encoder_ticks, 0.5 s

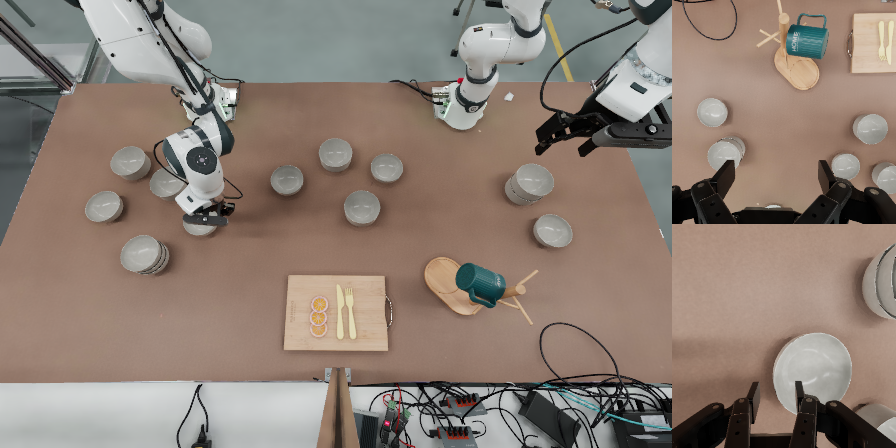R joints 9 12 9 -135 -27 139 39, 476 -418 83, 1 -28 -96, 2 -96 28, 41. L joints -1 -9 -5 -96 -1 89 -4, 508 473 500, 4 -3 -100, -3 -100 3, 90. Camera 875 6 1047, -35 0 -94, 0 100 0
2151,2182,2146,517,1742,3634,2488,41,2037,1942,1989,959,2033,3063,1999,90

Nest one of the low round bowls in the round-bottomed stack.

2154,2228,2125,512,1701,3684,2518,41,2037,1942,1989,959,2033,3063,1999,90
